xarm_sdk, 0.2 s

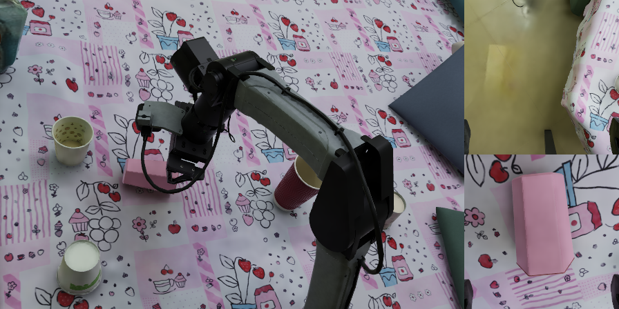R 406 -178 122, 8 13 -99, 82 -57 -1, 98. L 269 277 322, 46 1 -89, 3 -100 0, 98. Camera 76 199 846, 32 -53 -79, -50 -80 33
right.set_servo_cartesian([406.3, -178.0, 122.4, -179.3, -8.9, 55.4])
right.set_gripper_position(850)
left.set_servo_cartesian([269.0, 277.3, 321.9, 179.8, -27.7, 1.7])
left.set_gripper_position(850)

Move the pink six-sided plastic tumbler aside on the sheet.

right.set_servo_cartesian([416.7, -167.9, 121.3, -179.9, -10.1, 58.9])
